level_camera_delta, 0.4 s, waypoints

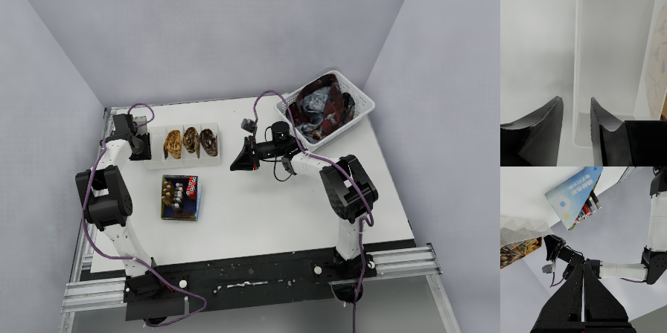R -70 829 462, -99 12 -11, 3 -53 -85, 0. L -425 943 571, -8 86 51, 99 1 13, 28. Camera 987, -1 87 48, 100 2 0

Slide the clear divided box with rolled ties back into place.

R500500500500500500500 L503507508503505499500
